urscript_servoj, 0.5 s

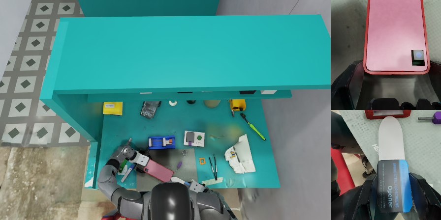R joints 35 -40 18 -20 -3 2 31, 80 -108 15, 35 62 -71, 86 -50 -1, 35. L joints -39 47 -56 34 -10 -32 -71, 192 102 15, -33 -59 -74, -87 49 1, 70. Camera 9 27 1188, 39 -2 -92, -3 -100 1
servoj([0.6074, -0.7000, 0.3130, -0.3407, -0.0515, 0.0366, 0.5382]) # right
rq_move(144) # right
servoj([-0.6861, 0.8289, -0.9845, 0.5961, -0.1740, -0.5520, -1.2434]) # left
rq_move(36) # left

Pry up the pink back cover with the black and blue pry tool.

servoj([0.6224, -0.7151, 0.3017, -0.4278, -0.0373, 0.0827, 0.5452]) # right
rq_move(178) # right
servoj([-0.6861, 0.8293, -0.9845, 0.5964, -0.1740, -0.5509, -1.2436]) # left
rq_move(84) # left
